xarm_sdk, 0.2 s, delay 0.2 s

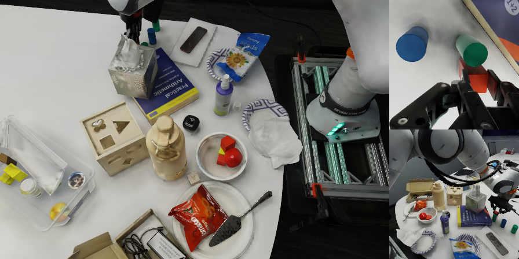R 652 -259 57, 6 12 -99, 12 98 13, 29. Camera 398 478 848, 2 -45 -89, -100 -5 0
arm.set_servo_cartesian([652.0, -259.0, 57.1, 172.6, 2.3, 172.9])
arm.set_gripper_position(274)

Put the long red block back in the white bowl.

arm.set_servo_cartesian([652.9, -262.7, 76.6, 172.1, 2.3, 172.4])
arm.set_gripper_position(0)
